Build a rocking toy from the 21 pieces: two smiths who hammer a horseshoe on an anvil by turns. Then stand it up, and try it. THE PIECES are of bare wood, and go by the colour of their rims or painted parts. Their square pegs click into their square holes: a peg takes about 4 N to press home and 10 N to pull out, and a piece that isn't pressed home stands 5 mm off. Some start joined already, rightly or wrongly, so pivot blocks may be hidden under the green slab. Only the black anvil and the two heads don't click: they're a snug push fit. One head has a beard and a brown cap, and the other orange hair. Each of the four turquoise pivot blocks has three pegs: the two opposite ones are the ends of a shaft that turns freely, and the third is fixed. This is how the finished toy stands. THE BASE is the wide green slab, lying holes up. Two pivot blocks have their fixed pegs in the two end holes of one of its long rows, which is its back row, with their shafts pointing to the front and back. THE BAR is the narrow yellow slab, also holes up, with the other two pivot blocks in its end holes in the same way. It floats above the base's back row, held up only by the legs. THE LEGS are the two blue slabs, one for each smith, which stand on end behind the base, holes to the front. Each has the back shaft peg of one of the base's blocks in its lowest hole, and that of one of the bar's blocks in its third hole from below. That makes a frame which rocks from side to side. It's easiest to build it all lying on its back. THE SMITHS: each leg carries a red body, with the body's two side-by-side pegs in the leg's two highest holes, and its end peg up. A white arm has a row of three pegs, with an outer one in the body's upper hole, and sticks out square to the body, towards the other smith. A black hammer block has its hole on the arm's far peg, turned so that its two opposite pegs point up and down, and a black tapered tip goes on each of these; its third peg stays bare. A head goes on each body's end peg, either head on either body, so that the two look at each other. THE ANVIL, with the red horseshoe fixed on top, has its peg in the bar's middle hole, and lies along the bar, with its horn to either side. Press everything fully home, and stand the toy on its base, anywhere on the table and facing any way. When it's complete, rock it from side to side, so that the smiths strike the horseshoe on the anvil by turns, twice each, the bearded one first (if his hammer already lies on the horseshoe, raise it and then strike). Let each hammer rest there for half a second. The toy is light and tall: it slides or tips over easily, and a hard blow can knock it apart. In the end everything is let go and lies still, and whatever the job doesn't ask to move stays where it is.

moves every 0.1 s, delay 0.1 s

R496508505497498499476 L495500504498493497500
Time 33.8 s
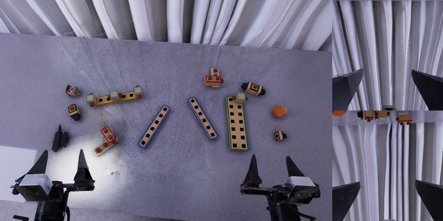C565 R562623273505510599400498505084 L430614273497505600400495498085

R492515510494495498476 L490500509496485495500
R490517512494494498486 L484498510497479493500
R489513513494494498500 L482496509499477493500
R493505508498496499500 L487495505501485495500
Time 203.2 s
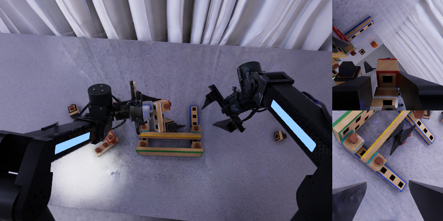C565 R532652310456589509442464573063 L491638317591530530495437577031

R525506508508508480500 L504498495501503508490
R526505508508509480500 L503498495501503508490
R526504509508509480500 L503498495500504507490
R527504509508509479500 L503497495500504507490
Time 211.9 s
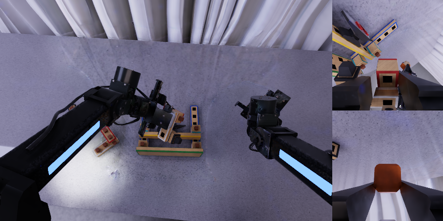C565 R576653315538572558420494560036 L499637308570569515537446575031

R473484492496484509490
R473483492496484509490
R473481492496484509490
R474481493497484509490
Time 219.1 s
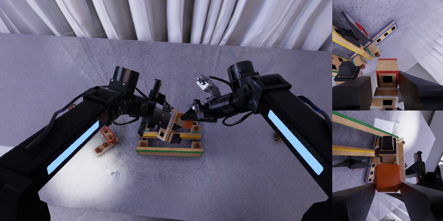C565 R507632302422562500440425472036 L499637308570569516536446576031

R497500507505499500490 L524483480496510488490
R497500507505499500490 L524483480496510488490
R497500507505500500490 L524483480496510488490
R498500507505500500490 L524483480496510488490
R498500508505500500490 L524483480496510488490
R498500508505500500490 L524483480496510488490
R498500507505500500490 L524483480496510488490
R498500507505500500490 L524483480496510488490
R498500508505499500490 L524483480496510488490
R498500506504500500524 L519487484497508490490
R498500505503500500524 L515489487498506492490
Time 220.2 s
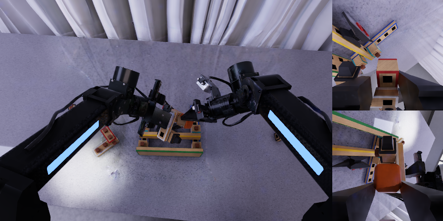C565 R507632302422562501441425471042 L500636307573567513537446576031

R500501501501500500516 L506495495499503497490
L500499501500500500490
R501502498499500499500 L498500502501499501490
R502502498 L497502504
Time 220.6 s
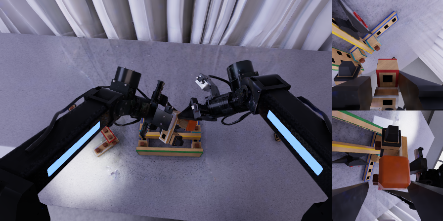C565 R506631303421561501441425470058 L501635306574567512537446575031

R502502497498500499500 L496503505501498503490
R502502497 L494504506501498503490
R502502497498500499500 L494505506501497503490
R502502498 L496504504
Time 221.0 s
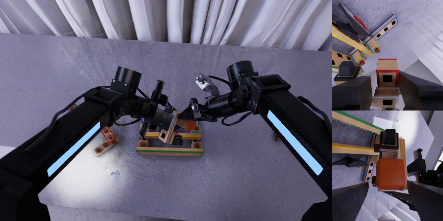C565 R507632302421562500441425471058 L500636307572568514537446575031

R502502498 L498503503
R502502499 L499502502
R502502499 L499501502
R502502499 L499502502
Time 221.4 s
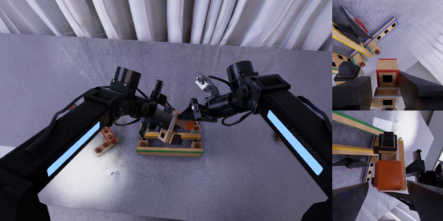C565 R507632302421562500441424471058 L500636307571569514537446576031

R501501500 L499502502
L499501502
hold
hold
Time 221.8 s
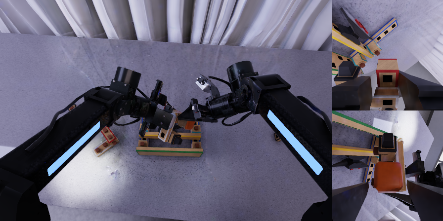C565 R507632302421562500441424472058 L500637308571569515537446576031

hold
hold
hold
R507495500 L500500499
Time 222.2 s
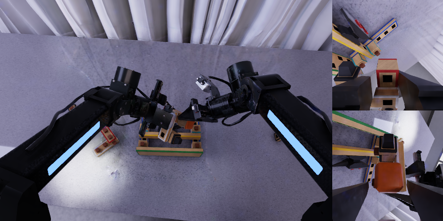C565 R507632302422562500441425472058 L500637308571569515537446576031

R513489500 L501500499
R520483500
R523480499
R525485497503496500500
